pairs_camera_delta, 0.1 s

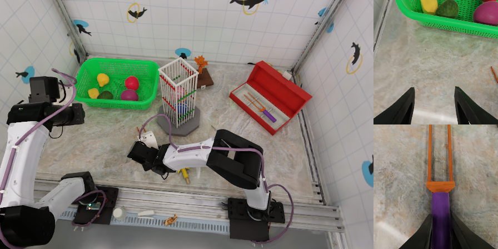R -142 121 868, -27 -3 96, 90 -38 24, 17. L -386 -34 747, -9 -5 99, 99 -10 9, 40. Camera 829, 2 -52 -85

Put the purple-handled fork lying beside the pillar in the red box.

R: position x=+19 y=-8 z=-40 rotation rx=-0.4 ry=+1.0 rz=-0.1 grip=-17 | L: position x=+0 y=+0 z=+0 grip=-1
